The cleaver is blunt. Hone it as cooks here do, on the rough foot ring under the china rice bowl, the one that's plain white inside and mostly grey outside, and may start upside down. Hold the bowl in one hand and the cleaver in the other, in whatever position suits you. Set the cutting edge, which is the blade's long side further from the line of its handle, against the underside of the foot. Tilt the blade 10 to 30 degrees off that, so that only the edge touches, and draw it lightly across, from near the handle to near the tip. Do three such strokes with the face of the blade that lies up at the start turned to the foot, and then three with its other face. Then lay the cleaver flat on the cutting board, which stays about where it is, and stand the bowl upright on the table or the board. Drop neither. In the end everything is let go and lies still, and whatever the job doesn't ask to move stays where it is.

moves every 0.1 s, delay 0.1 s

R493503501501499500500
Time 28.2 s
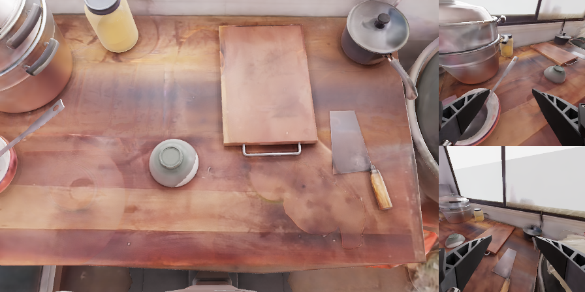C572 R622629281457525587589499545080e595602169 L369663284540556572588497453080e392646179

R486506502502498501500
R472511503504495502500
R461514505506493502500
R449519506507491503500
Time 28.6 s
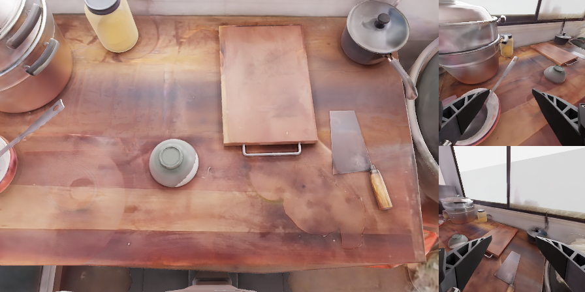C572 R613632283452521585587498550080e594604169 L369663284540556572588497453080e392646179

R441521507507490504500
R438522508507489505500
R438522508506488504500
R437522508505488504500
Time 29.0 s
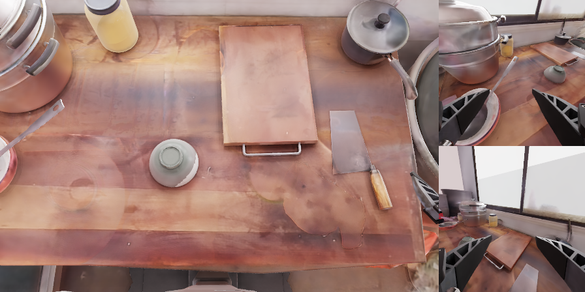C572 R590642286439510579579496561080e596608169 L369663284540556572588497453080e392646179

R437522509504488504500
R436523508502488503500
R436522508501488502500
R436522507500488500500
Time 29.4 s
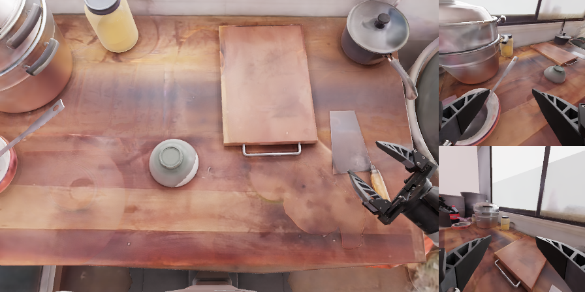C572 R565652291428504569569495572080e603612177 L369663284540556572588497453080e392646179

R435523507499487499500
R434523507498487499500
R434523506497487498500
R434523505496487495500
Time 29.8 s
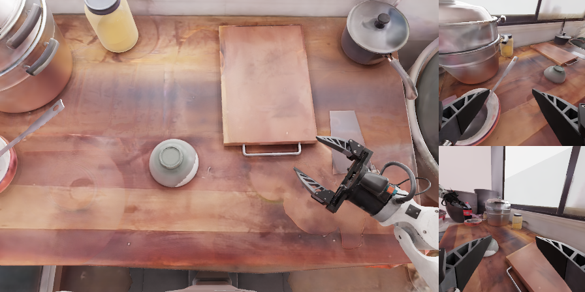C572 R541661296418507557557495582080e611616193 L369663284540556572588497453080e392646179

R434523505496487494500
R433522504495486493500
R432521504495486491500
R433519506496487489500
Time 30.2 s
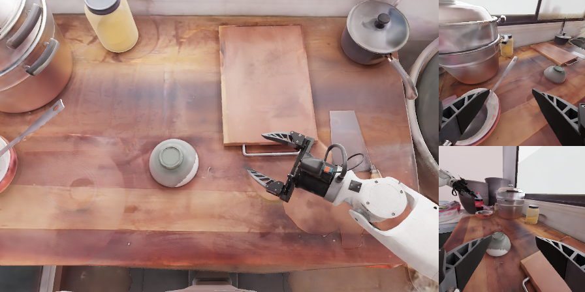C572 R516672300412520542543497590080e615621218 L369663284540556572588497453080e392646179

R432519505496487488500
R432519504496486488500
R433520504496486488500
R441519504497488489500
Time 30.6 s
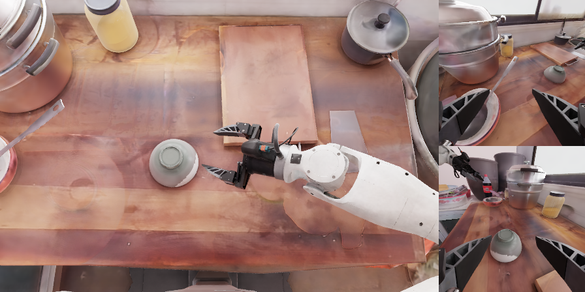C572 R491682304412540525527499596080e608626246 L369663284540556572588497453080e392646179

R448518502498489490500
R463514501499493493500
R474508500499495495500
R488504500499497497500
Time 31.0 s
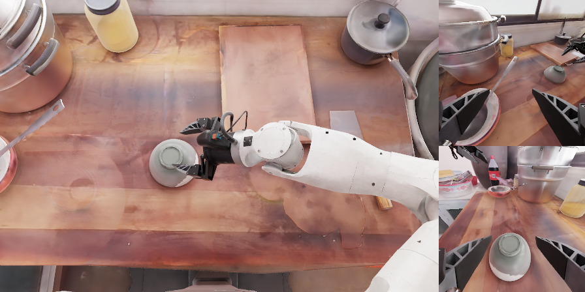C572 R474689306415552513515500599080e596628266 L369663284540556572588497453080e392646179

R494500500
hold
hold
hold
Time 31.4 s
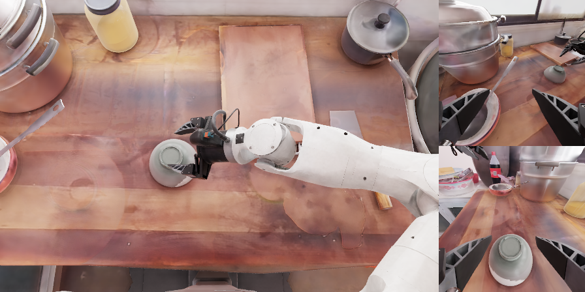C572 R472689306416553511513500599080e593628269 L369663284540556572588497453080e392646179

hold
R499504500
R497507500
R494515498
R491521498
R490525496
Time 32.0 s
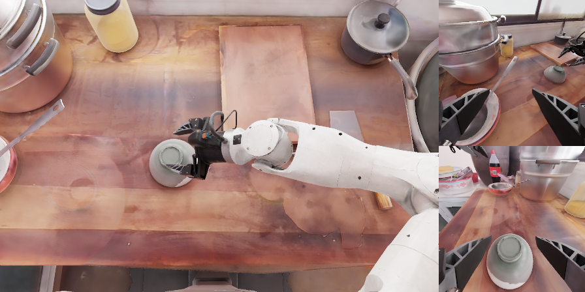C572 R470693307416553511513500599080e591630270 L369663284540556572588497453080e392646179

R490526496
R493523497
R495518498
R497511499
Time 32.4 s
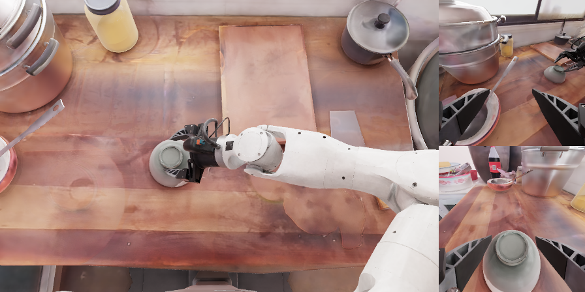C572 R467702306416553511513500599080e587634272 L369663284540556572588497453080e392646179

R499508498
R500504499
R500502500
hold
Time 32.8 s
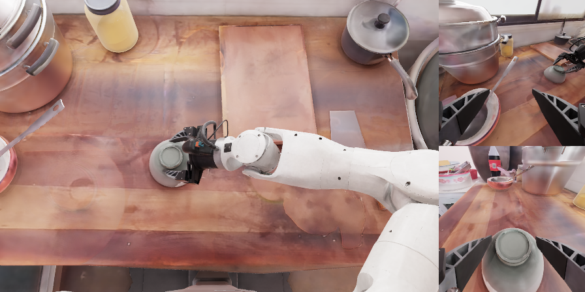C572 R466704306416553511513500599080e586636272 L369663284540556572588497453080e392646179

hold
R500501500500501500460 L500500500500500500460
R500501500500501500460 L500500500500500500460
R500501499500500500460 L500500500500500500473
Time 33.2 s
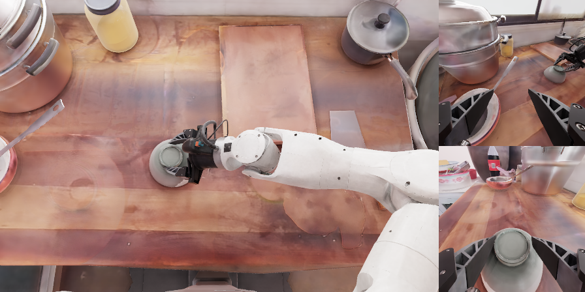C572 R466704306416553512514500599062e586636272 L369663284540556572588497453056e392646179

R500501499500500500460 L500500500500500500492
R500501499500500500460
R500501499500500500460
hold
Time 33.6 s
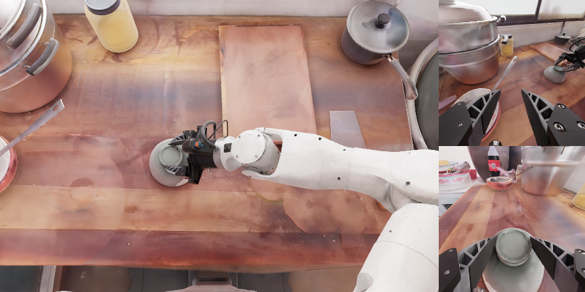C572 R466704306416553512514500599060e586636272 L369663284540556572588497453039e392646179

hold
R501496500 L507498502501502500500
R501492500 L514497504502505500500
R501482501499501501490 L527494508505509500500
R501472503498502502490 L537491512507512500500e499497499
R505465506493505506490 L549488515509516499500e498497500
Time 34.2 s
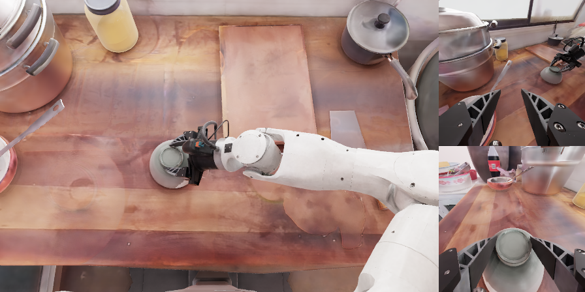C572 R467701305416553511514502599060e588635271 L377661286547552571584500445039e392647179

R509463508487508509490 L555490515509518500500
R516466511479512512490 L557488517511518500500
R521467512474515514490 L557486518512517499500
R525471513471516515490 L557486518512517499500
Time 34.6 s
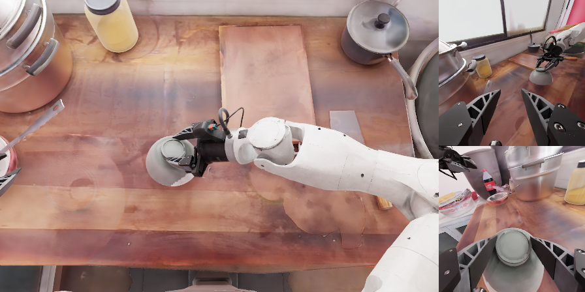C572 R471688307410543511525530592060e594633266 L400656292564541564568509427039e391648181

R525471512469515516490 L558486517513517499500e490499513
R526472513468514516490 L558485517514516498500e489497515
R526472514467512517490 L558488516513516498500
R526472514467510517490 L558487516514515497500
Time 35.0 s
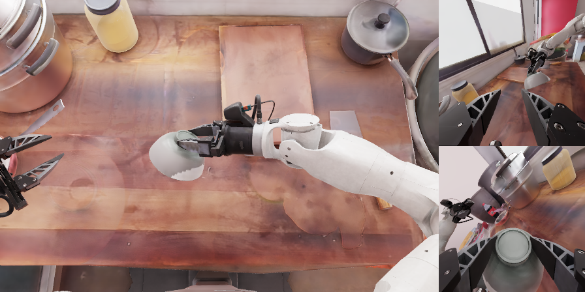C572 R480676310404525513528574561060e601633257 L423649298579527554549523416039e387648188

R526472514467509517490 L558486516514515497500
R526470514467507518490 L557488516513513497500
R526470513466505518490 L555489516512512497500
R522473513471504515490 L553493515509510498500
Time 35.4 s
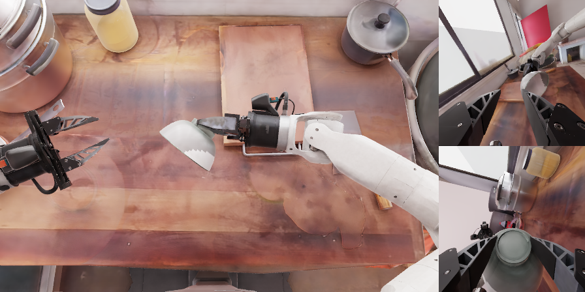C572 R490665313401505515507599512060e605633252 L447644305590513542535538414039e382646199

R519477512476503513490 L550497516506507499500
R514482509483502510490 L542501513503504499500
R510489507489501506490 L535503510
R506492504495500503490 L524503507
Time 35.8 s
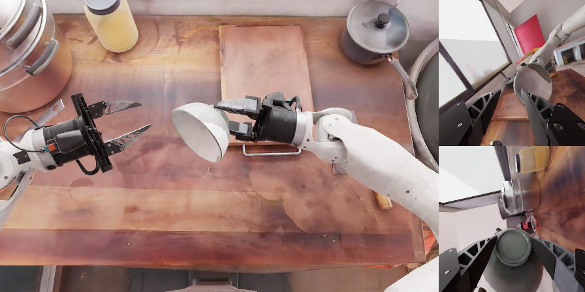C572 R497658316402493518490597480060e606632250 L466642311593507536530544415039e375635213

R503494503 L516503504
R501495503 L508502502
R501495503 L503502499
R501495503
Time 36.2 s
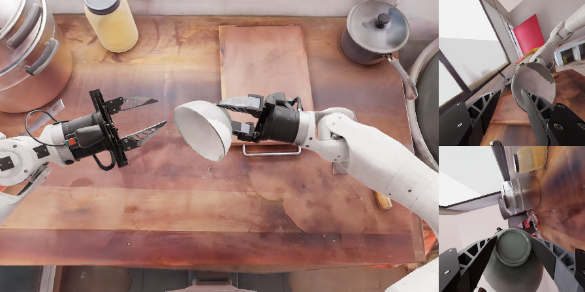C572 R498658316402493518489597477060e606632249 L471643312593508535529544415039e373624221

R501495502
R500496502
R500497502
R500497501
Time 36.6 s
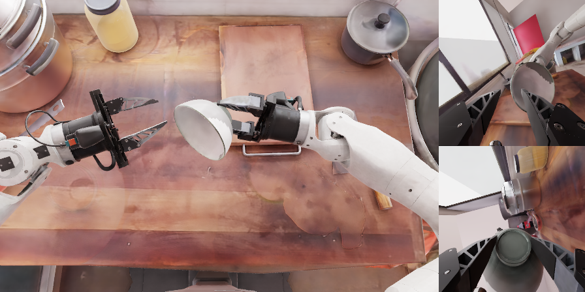C572 R498657317402492518488597477060e606632249 L472643312593508535529544415039e373624221

hold
hold
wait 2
L503500502
L507501504
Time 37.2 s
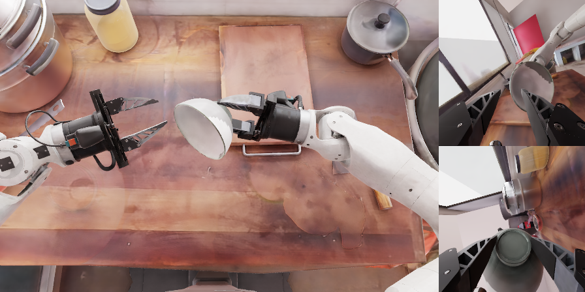C572 R498657317402492518488597478060e606632249 L472643312593507536529544415039e374622222

L514503506
L518507508500500501500
L522508508
L523507509
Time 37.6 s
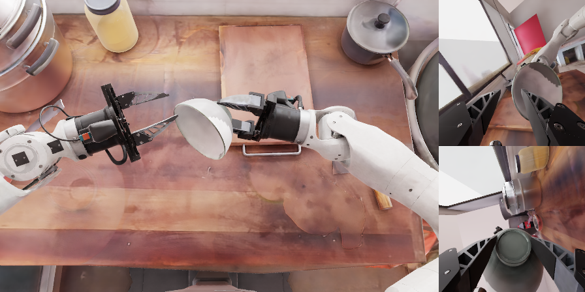C572 R498657317402492518488597478060e606632249 L478643316593506536530546416039e376606232

L519505507
L515504505
L509502504
L506501502
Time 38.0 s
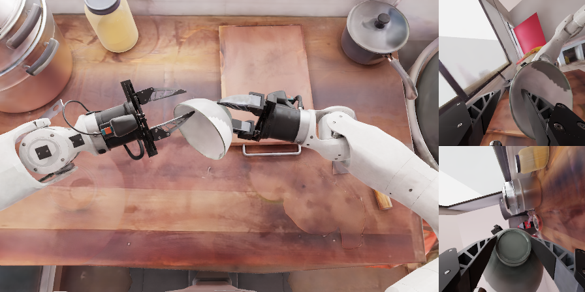C572 R498657317402492518488597478060e606632249 L485644318593507536529545416039e380600242

L502501502
hold
hold
hold
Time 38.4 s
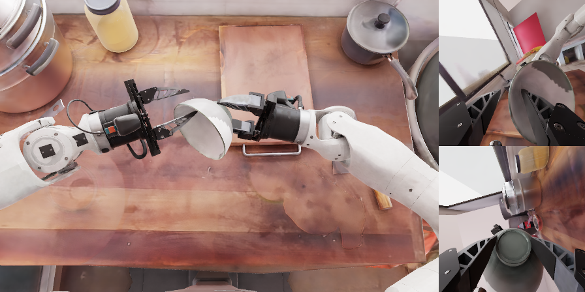C572 R498657317402492518488597478060e606632249 L486645318593507536529545416039e381599244

hold
L500499500501500499461
L500499500500500499461
L500501500500500500477
hold
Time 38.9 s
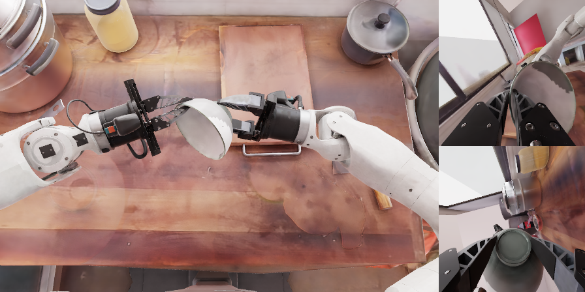C572 R498657317402492518488597478060e606632249 L486644318593506536529545416005e381600244

hold
hold
hold
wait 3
R500500500500500501514
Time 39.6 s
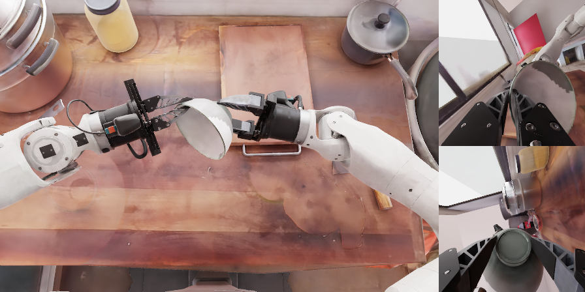C572 R498657317402492518488597478060e606632249 L486644319593506536529545416005e381600244

R500500500500500501511
R500500500500500500508
R500503500
R500503500
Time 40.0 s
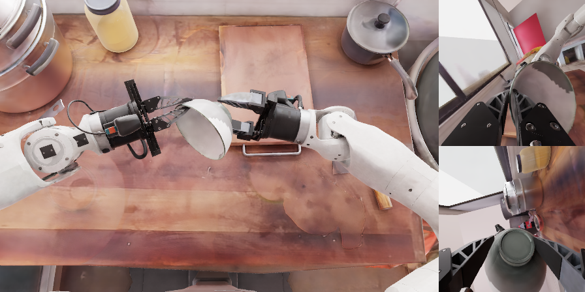C572 R498656317402491518487597478070e606632249 L486645318593507536529546416005e381600244

R500502500
R505503501
R510503502
R521506504500502498500
R530508505501502497500
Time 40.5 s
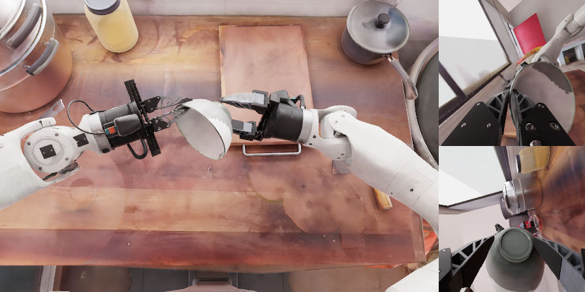C572 R501657317402492518488597478070e607632248 L486645318593507536529545416005e381600244

R542513503504504493500 L499500503497498500496
R549518501506506488500 L497501507494496500496
R555520497508509483500 L493504514488491500496
R558522493510510479500 L489507521482486500496
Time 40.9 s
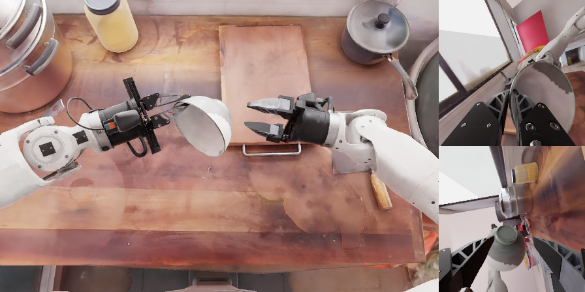C572 R517663316403504523500599485070e611628239 L485646321591510541534539414005e381599244

R561522490511510476500 L485509529476479499496
R561522490512509475500 L483510535472475498496
R561521490511508475500 L483508537473472496496
R561522489510507474500 L482509539474470495496
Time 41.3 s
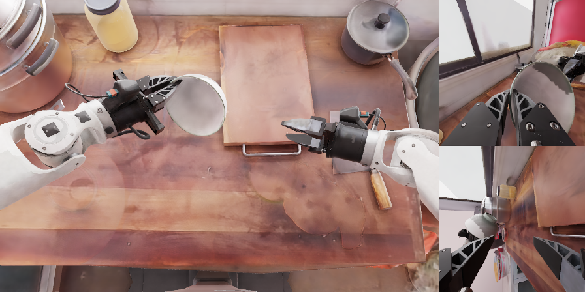C572 R540673311413533536534594498070e615621220 L478651335573529562563505423005e382596245

R560521489510506474500 L485510534478473494496
R560520488509505474500 L488508530483476495496
R560520488508503473500 L492506521489483497496
R560519488507503472500 L496503514494489498496
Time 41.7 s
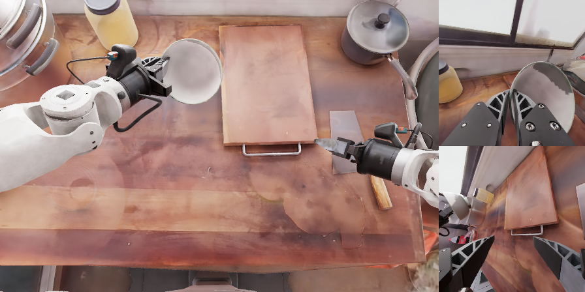C572 R563683305434559546568573506070e614615204 L471655349548546574587480456005e388591252

R560519487505502472500 L498502507497494499496
R559521486504501473500 L500499502
R558523486503500473500
R556525485501499473500
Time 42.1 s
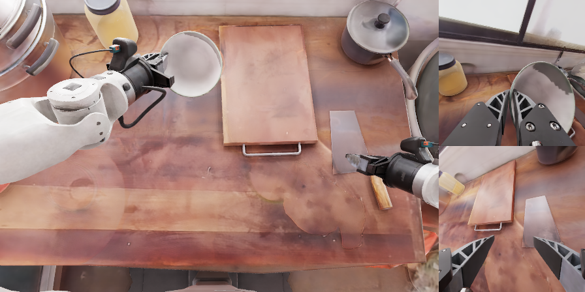C572 R588692300463578551592538509070e612612195 L470656352543549576590477464005e390590255

R548524487500499476500
R540522487500499480500
R528516490499499486500
R519511492499500491500
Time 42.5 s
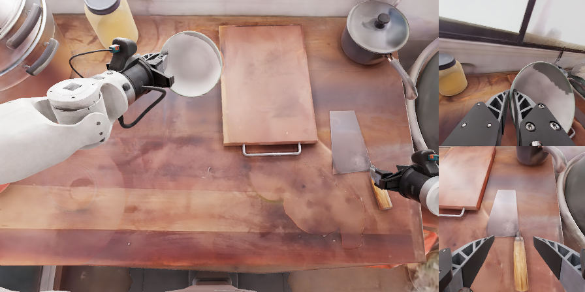C572 R607700295490586551599506511070e611609193 L470656352543549576590477464005e390590255

R509506496500500496500
R503503497
R501501499
R501501499
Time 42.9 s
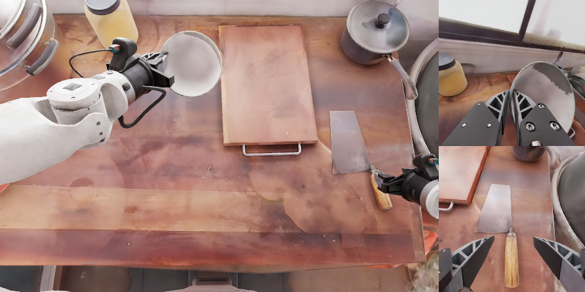C572 R610702293494586550599500511070e611609193 L470656352543549576590477464005e390590255

R501501499
R501501499
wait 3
R500504500
R500507500
R498514501
R498519503
R496524503
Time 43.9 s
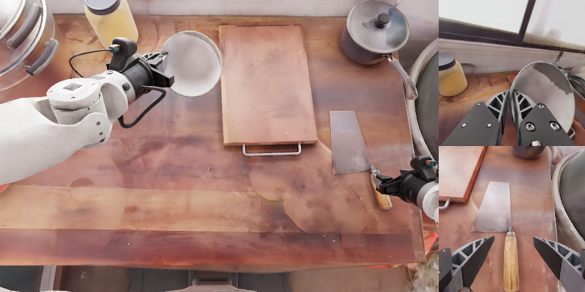C572 R610706293495586550599500511070e611610195 L470656352543549576590477464005e390590255

R496525503
R496524502
R497522503
R497517503
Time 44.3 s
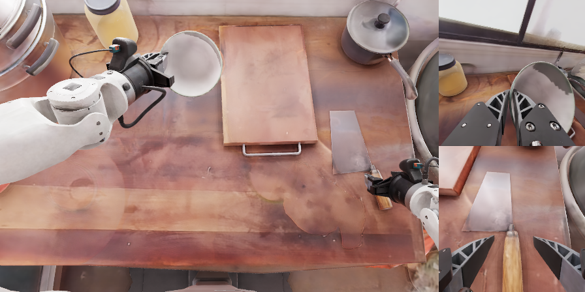C572 R610716294495586550599500511070e613612200 L470656352543549576590477464005e390590255

R497512502
R498508501
R499506501
R499503501
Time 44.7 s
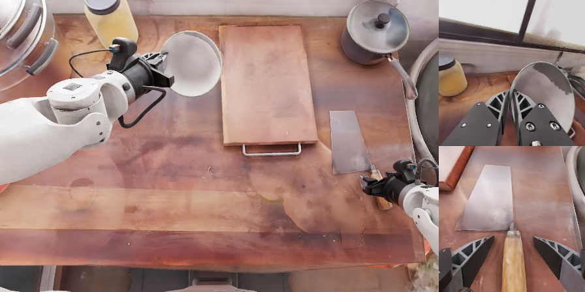C572 R609720295494586550599500511070e614613203 L470656352543549576590477464005e390590255

hold
hold
hold
R499501500500499500460
R499501500499499500460
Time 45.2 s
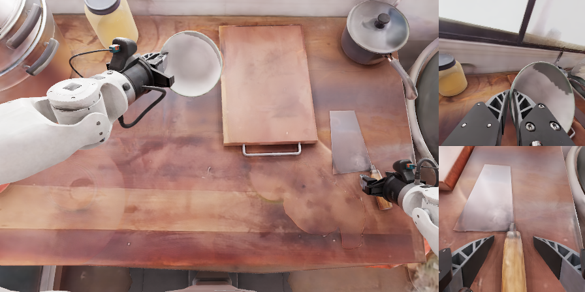C572 R609721295494586550599500511063e614614203 L470656352543549576590477464005e390590255

R500501499499500500460
R502500499500500499464
R501500499500500500473
R501501499500500500473
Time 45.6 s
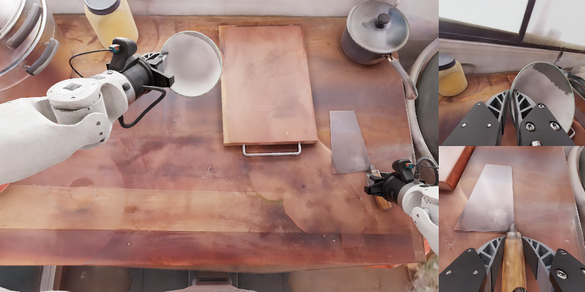C572 R609721295494586550599500512028e614614204 L470656352543549576590477464005e390590255

R501501499500500500473
R501496499
R501491499
R497481503
R493472509502498500490
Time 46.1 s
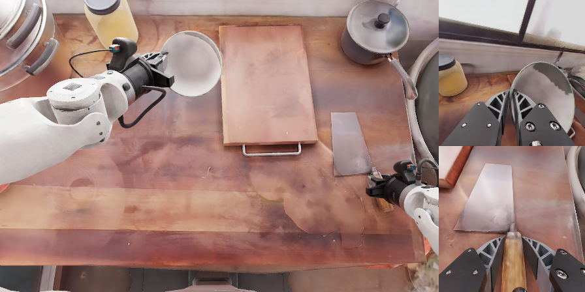C572 R609720294494587548599500511028e614613202 L470656352543549576590477464005e390590255

R483467519503495500490
R475467524503493500490
R461471535504489500490
R453475540504486500490
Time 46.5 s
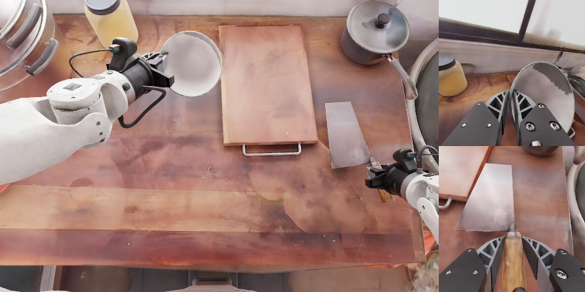C572 R603709300492587548598499519028e614613202 L470656352543549576590477464005e390590255

R447477544504485500490
R446478544504485500490
R445478545505485500490
R445477545505485500490
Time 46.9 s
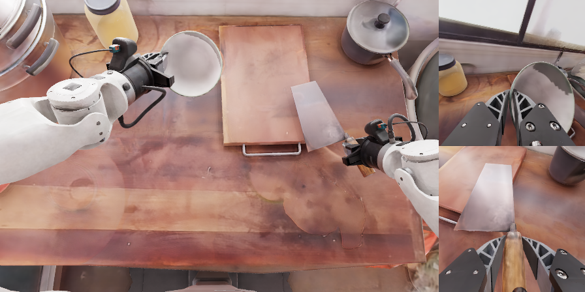C572 R585702315484586548593496537028e615618215 L470656352543549576590477464005e390590255

R444477544505484501490
R444476544506484501490
R445476543506485500490
R444475543506485500490
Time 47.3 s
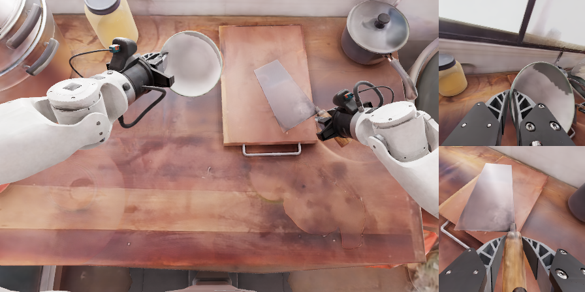C572 R566695332475584548583493555028e613624232 L470656352543549576590477464005e390590255

R443475543506485501490
R443474543506485501490
R444474542507486501490
R444475541507486501490
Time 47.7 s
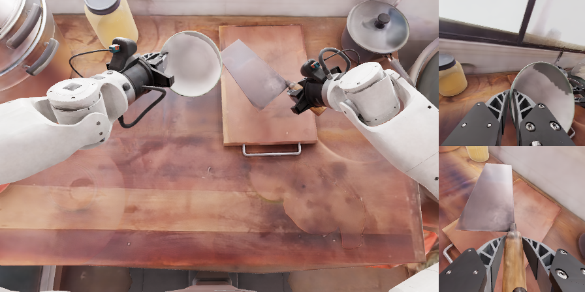C572 R547688349467581548571488570028e606626251 L470656352543549576590477464005e390590255

R443475540507485500490e466488544
R443474540507486500490e462485542
R444470540508486500490
R446471538508486501490
